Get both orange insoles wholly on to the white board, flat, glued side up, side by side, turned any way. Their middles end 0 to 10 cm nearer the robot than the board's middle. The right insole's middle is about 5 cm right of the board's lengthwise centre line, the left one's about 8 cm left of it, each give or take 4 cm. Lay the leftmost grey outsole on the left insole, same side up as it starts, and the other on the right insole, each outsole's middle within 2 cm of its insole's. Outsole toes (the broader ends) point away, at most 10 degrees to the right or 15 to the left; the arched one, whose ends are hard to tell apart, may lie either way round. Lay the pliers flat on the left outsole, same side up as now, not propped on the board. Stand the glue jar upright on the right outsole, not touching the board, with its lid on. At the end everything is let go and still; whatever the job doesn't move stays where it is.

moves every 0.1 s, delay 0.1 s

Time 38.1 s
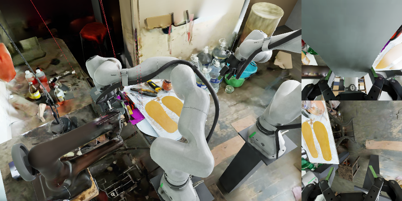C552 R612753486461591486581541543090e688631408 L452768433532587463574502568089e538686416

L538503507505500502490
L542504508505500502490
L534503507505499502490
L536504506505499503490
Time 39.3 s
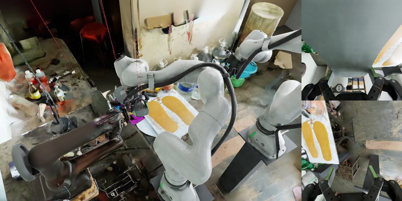C552 R612753486461591486581541543090e688631408 L487771434532586461576502565089e567683406

L535506495507499503490
L539507493507498502490
L531505495507498502490
L532505493507499503490
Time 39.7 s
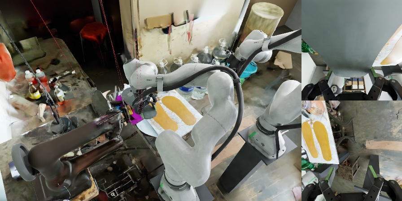C552 R612753486461591486581541543090e688631408 L499773431531586460576502564089e576683400

L533506491507499503490
L538507489507499502490
L530506492507498502490
L531506491507498503490
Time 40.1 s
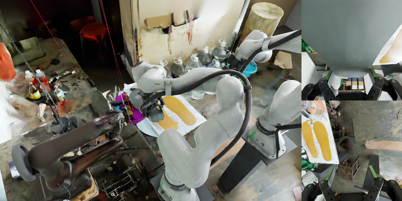C552 R612753486461591486581541543090e688631408 L510775427531586460577502564089e584683392

L532506491507498503490
L537506490507498502490
L529505493507499502490
L529510493507499502490
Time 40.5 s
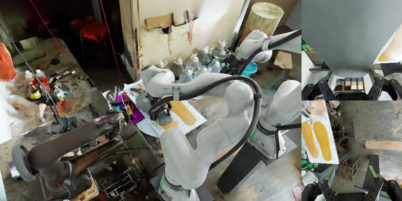C552 R612753486461591486581541543090e688631408 L521777423531586460577502564089e592683384

L527513495507498502490
L525516495507498502490
L517514497507498502490
L508516500507499502490
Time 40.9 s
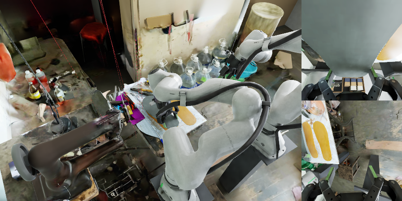C552 R612753486461591486581541543090e688631408 L531781420531587461577502564089e597683376

L500518504507498502490
L496519506506498502490
L494518507506498502490
L493515508506498502490
